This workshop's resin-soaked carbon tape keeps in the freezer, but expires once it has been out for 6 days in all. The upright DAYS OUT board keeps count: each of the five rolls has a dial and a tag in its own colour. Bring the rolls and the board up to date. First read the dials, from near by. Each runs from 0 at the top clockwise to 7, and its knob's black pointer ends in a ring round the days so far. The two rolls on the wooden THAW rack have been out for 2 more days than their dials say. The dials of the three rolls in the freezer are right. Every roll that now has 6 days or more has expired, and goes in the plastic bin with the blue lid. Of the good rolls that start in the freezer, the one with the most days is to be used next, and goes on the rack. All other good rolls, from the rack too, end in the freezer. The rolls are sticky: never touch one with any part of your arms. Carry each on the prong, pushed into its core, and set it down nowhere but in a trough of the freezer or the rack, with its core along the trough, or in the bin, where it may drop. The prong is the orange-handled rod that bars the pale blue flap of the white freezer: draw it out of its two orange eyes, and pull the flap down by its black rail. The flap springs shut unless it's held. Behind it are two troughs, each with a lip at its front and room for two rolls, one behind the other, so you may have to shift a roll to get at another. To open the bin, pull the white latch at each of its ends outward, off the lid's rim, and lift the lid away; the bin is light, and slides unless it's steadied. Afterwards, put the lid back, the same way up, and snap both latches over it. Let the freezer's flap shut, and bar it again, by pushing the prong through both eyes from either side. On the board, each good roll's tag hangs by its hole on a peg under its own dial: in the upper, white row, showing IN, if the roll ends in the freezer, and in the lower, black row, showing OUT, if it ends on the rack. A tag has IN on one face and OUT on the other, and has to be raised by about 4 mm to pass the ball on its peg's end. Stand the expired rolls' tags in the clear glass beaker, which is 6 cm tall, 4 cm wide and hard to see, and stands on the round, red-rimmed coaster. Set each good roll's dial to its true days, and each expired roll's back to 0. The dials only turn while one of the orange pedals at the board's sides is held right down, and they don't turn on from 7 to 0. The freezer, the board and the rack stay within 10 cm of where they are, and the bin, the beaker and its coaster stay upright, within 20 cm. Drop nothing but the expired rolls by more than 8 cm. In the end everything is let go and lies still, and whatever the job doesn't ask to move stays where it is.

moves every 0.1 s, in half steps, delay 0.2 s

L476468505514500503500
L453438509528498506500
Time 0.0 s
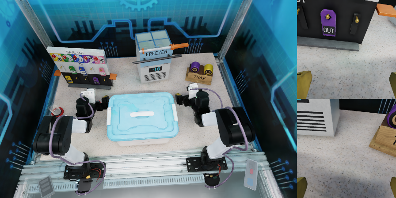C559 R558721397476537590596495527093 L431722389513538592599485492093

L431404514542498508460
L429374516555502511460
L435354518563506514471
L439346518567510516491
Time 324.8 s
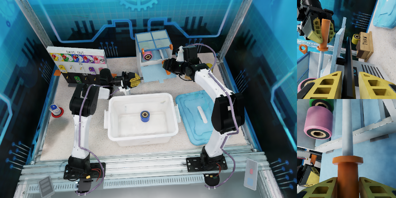C559 R525688417440555558575564517021 L492704407600497508504598480018

R500504496
R500504496
R500504496
R500504496
R500504496
R502504498
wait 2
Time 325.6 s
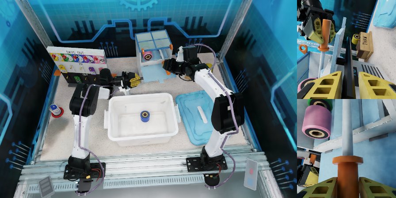C559 R525689417440556557575564517021 L492704407600497508504598480018

hold
R502500492
R505500486
R507498480
R510496475
R510494465500502500490
R511492457
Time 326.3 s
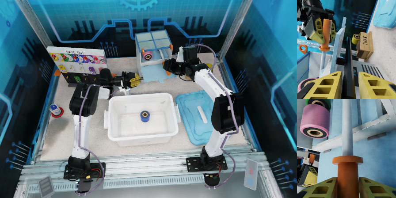C559 R526690417440556557576563516021 L492704407600497508504598480018

R511492451
R509492452
R509492452
R509492454
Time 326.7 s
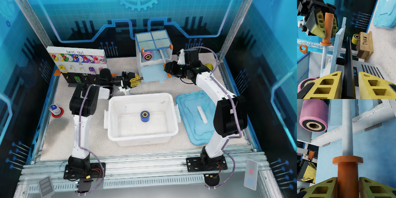C559 R527690412441557557576563516021 L492704407600497508504598480018

R509492454
R511492455
R511494455
R511494455
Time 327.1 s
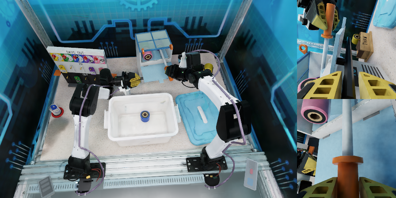C559 R529690406441557557576562517021 L492704407600497508504598480018

R511490447
R514486439498504502490
R516476429
R517474423
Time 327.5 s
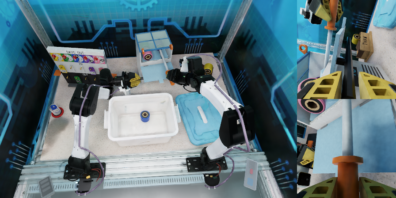C559 R531692400441558556577562516021 L492704407600497508504598480018

R515474419
R515476419
R517480423502506502490
R520486425500510500490
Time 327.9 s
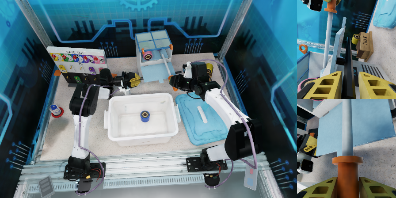C559 R533689388441558556577562515021 L492704407600497508504598480018

R492480431502506496490
R464472434504500494490
R459472452506498496490
R458474458506504492490
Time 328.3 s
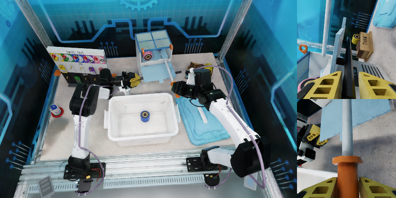C559 R532687377442559556578560517021 L492704407600497508504598480018

R460468466509510490490
R452460465509512488490
R473452482510514495490
R486450497512520495490
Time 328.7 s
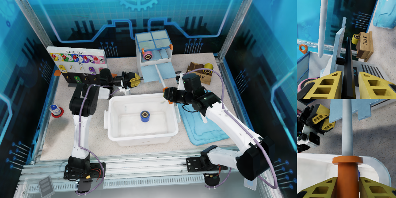C559 R522688368444564552581554521021 L492704407600497508504598480018

R488462501510520493490
R486468499508518492490
R484470507508512498490
R491472520508510502490
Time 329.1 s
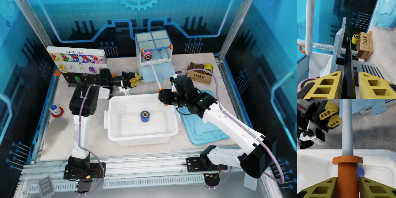C559 R517685366449566556585549521021 L492704407600497508504598480018

R492472526508508506490
R491470521508506508490
R493468524508506508490
R492464526510506509490
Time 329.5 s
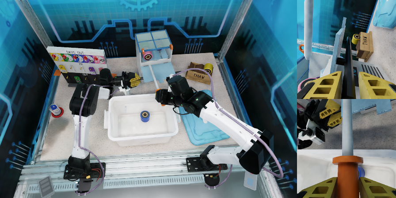C559 R516686367451567556586546519021 L492704407600497508504598480018

R492464528510506509490
R496466528510506509490
R497464524509506511490
R497462520509504511490
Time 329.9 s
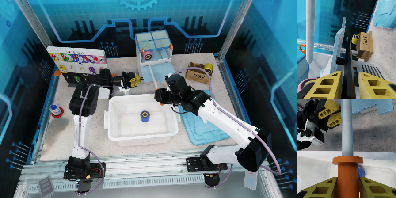C559 R515686368452568555587546518021 L492704407600497508504598480018

R495460518511504511490
R493460516511504511490
R493462516511504511490
R493462516509504511490
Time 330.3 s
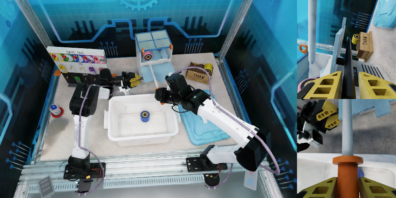C559 R515686369453568556587546518021 L492704407600497508504598480018

R493466514509502511490
R495472514510502509490
R498484508506502506490
R500490504
R500494500
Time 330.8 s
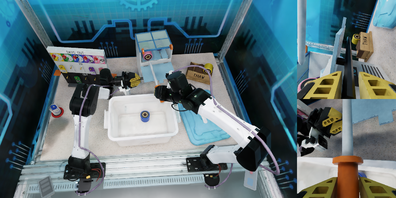C559 R515683371451564559586548519021 L492704407600497508504598480018

R502496500
hold
hold
hold
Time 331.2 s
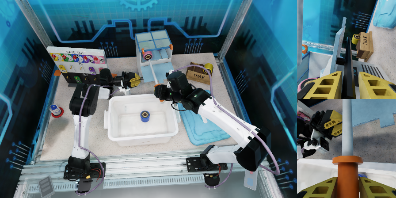C559 R515682371450564559585549519021 L492704407600497508504598480018

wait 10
R495502510
R491504521502498500490
R490508529
R486514537
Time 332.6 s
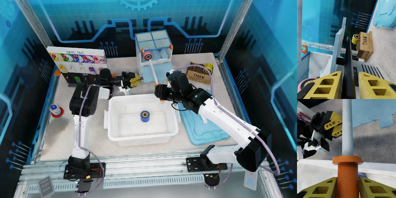C559 R515681372451563560585549518021 L492704407600497508504598480018

R482522539
R480524537
R482522531
R485518525502494498490
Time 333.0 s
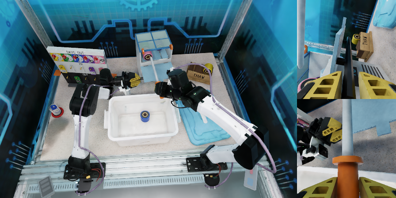C559 R515683377451563561585550516021 L492704407600497508504598480018

R485518523502494498490
R485522521502494496490
R485528521500494496490
R485530519500494494490
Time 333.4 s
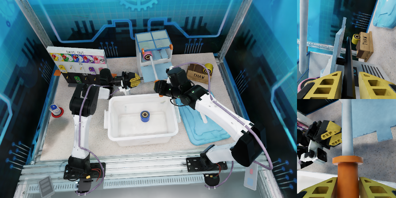C559 R514684380450561561584551517021 L492704407600497508504598480018

R487532519498494494490
R487534517498494494490
R489536517498494494490
R489536515498494494490
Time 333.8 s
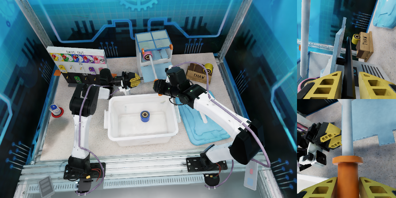C559 R514685382451562561584551517021 L492704407600497508504598480018

R489534511498494494490
R490534507496494494490
R492534506496494494490
R492534506496494492490
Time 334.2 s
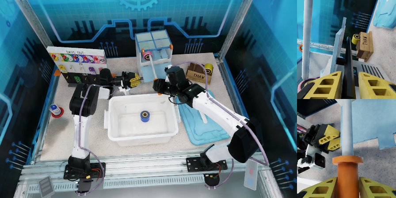C559 R513686383450561562584551517021 L492704407600497508504598480018

R492534506496494492490
R492534504496494492490
R494528502496496494490
R496516500
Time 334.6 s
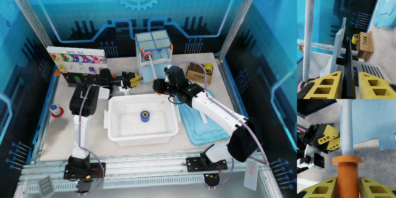C559 R513688384451562561585550518021 L492704407600497508504598480018

R498510498
R500508498
R500508496
R500508496
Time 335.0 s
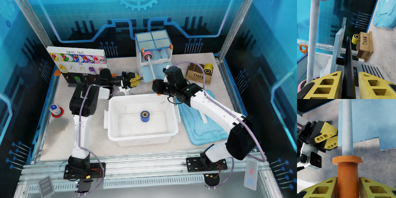C559 R512689384451563560585549519021 L492704407600497508504598480018

R500508496
R500506498
R500504498
hold
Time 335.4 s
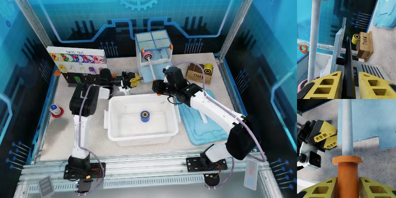C559 R512689384451563560585549518021 L492704407600497508504598480018

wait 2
R498500504
R497500510
R495500514
R493494518
R493490522
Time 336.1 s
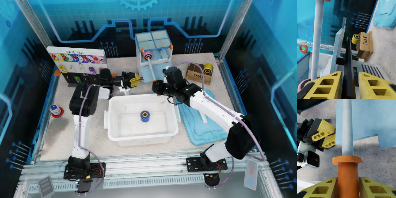C559 R512691384451564559586549518021 L492704407600497508504598480018

R492490528
R494488530
R496488528
R497488524
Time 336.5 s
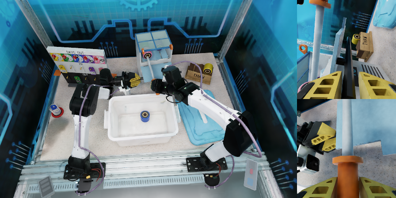C559 R511691388451563560585549518021 L492704407600497508504598480018

R499488522
R499488522
R499488524
R499488520
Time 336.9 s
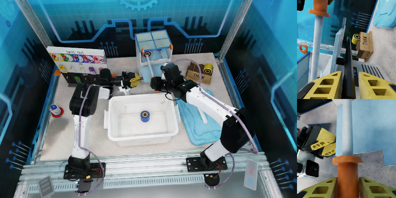C559 R510691391451563560585549518021 L492704407600497508504598480018

R499490514
R502492508
R502492508
R502492506
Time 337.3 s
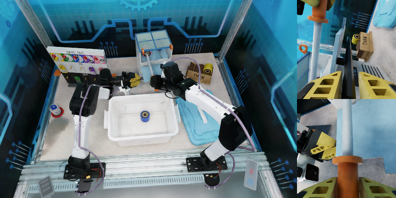C559 R510691392451563560585549518021 L492704407600497508504598480018

R502492506
R502492504
R502492500
R502494498
R502496498
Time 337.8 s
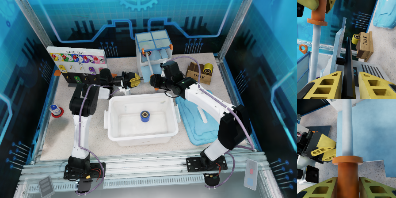C559 R510690393451563560585549518021 L492704407600497508504598480018

hold
hold
hold
hold
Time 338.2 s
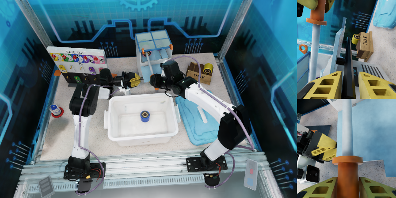C559 R510690393451564559585549518021 L492704407600497508504598480018

R499498510
R497498520
R492498530
R490504533
R492506534
R492506532
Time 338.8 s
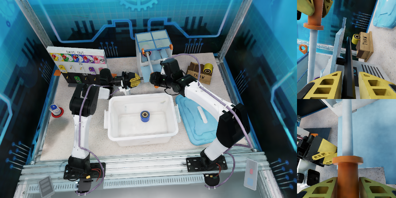C559 R509689397451563560585549518021 L492704407600497508504598480018

R495504522
R495506510498500500490
R498498500
R498488498496500498490
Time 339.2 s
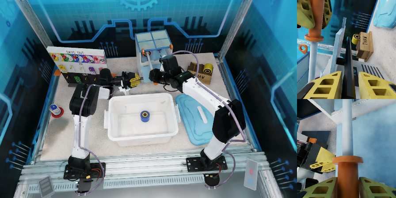C559 R509690401452564560586549517021 L492704407600497508504598480018

R498480498
R498474500
R496470502
R494466504502500502490
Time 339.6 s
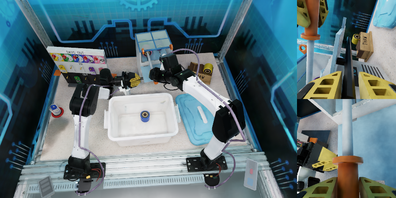C559 R509687400452565559586548517021 L492704407600497508504598480018

R494474506
R494482508506500504490
R494490506
R494492508
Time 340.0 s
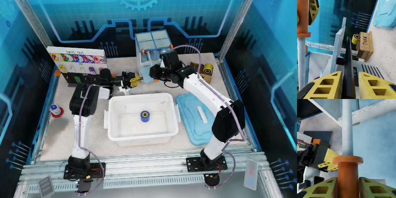C559 R509683400452566559586548517021 L492704407600497508504598480018

R494492508
R492492508
R492492508
R494492508
R494492508
R494492508
R494492508
R494494506
R496496504
R496498502
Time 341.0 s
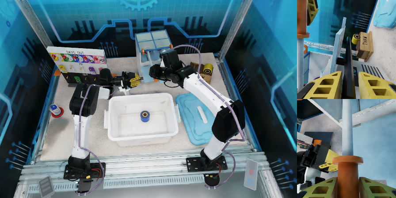C559 R509682401452564559586549517021 L492704407600497508504598480018

hold
hold
hold
R500506500
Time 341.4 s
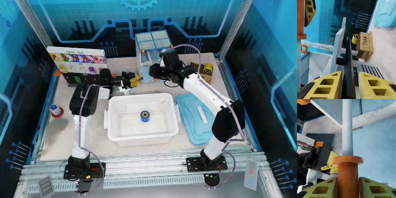C559 R508681401451563560585549518021 L492704407600497508504598480018

R500506498
R502506498
R502506498
R502506500
R500504498
R502504498
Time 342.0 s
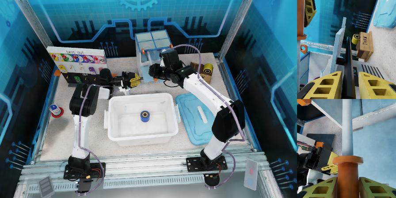C559 R508681401451563560585549518021 L492704407600497508504598480018

R504504492
R505502488
R505498480
R507488476
R509482479
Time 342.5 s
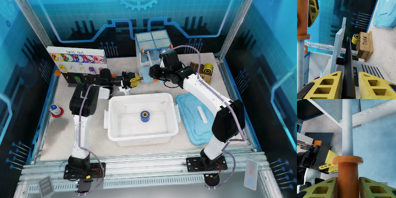C559 R509684401452564559586549517021 L492704407600497508504598480018

R507472476
R506462472508500504490
R506460472508500504490
R506462470508500504490
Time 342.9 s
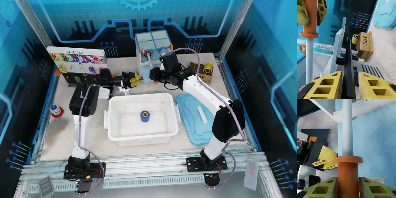C559 R509687399452566558586548516021 L492704407600497508504598480018

R506464472508500504490
R508466472508500504490
R507464478508500504490
R505462484508500504490
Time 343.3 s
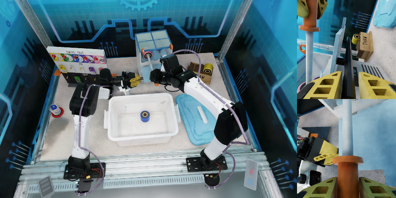C559 R510687396452566557586548517021 L492704407600497508504598480018

R503462488508500504490
R503464488508502502490
R503464488508502502490
R503462488508502502490
R507466490506502502490
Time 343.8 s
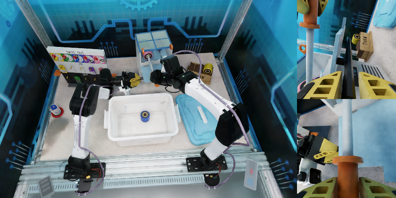C559 R510687395451566557586548517021 L492704407600497508504598480018

R506478494
R506492498
hold
hold
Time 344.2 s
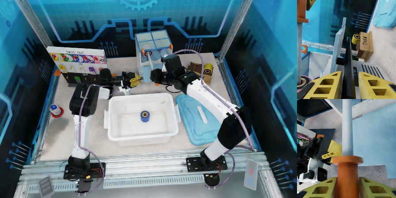C559 R510682394450563560585549519021 L492704407600497508504598480018

hold
hold
hold
hold
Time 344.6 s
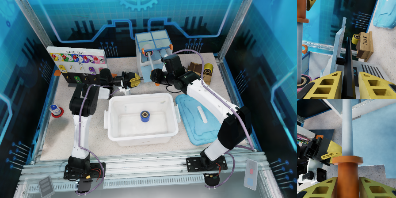C559 R510682394451563560585549518021 L492704407600497508504598480018

hold
R498498504
R498498504
R498500504
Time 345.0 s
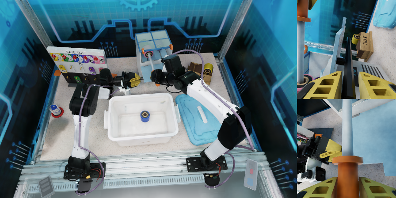C559 R511682394451564560586549518021 L492704407600497508504598480018

hold
R498504502
R498504502
R500500496
R501500490
R503500484
R503500478502500500490
R505500476
R508502472
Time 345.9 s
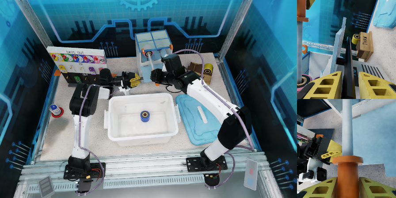C559 R510682394451564560585549518021 L492704407600497508504598480018

R512504471
R512508469
R510508475
R507506482
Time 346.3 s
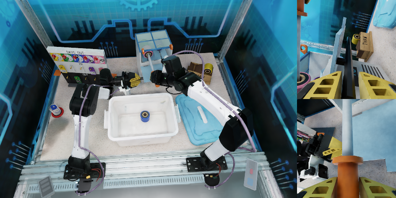C559 R510682391451564560585549518021 L492704407600497508504598480018

R507504488
R507504490
R504500492
R500496498
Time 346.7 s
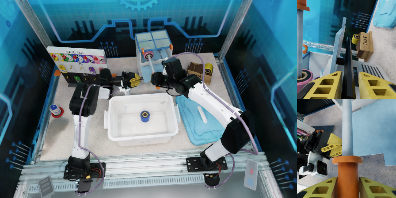C559 R511683389452564559586548518021 L492704407600497508504598480018

R500494500
R498496502
R498496504
R498496504
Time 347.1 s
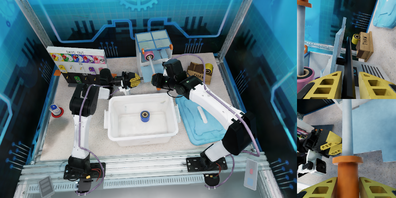C559 R512683388452564560586548518021 L492704407600497508504598480018

R498498502
hold
hold
hold
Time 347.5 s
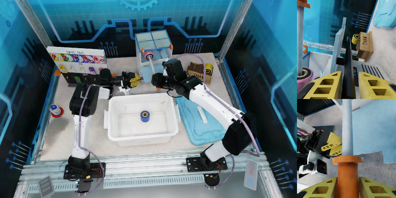C559 R511682388451563560585549518021 L492704407600497508504598480018

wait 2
R503502490
R507502480498500500490
R508502470
R510498467
R510500467
R512504467
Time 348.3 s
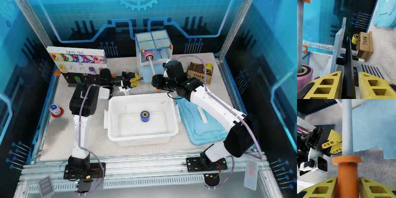C559 R512682385450562560585549519021 L492704407600497508504598480018

R514508467494502496490
R514510465494502496490
R519510457492502496490
R523512447492504496490
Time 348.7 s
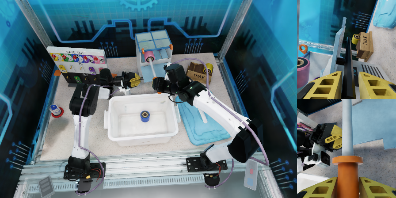C559 R512681381450562561585550519021 L492704407600497508504598480018

R524508435492500494490
R524510425492498494490
R550518433490496491490
R575528446490498491490
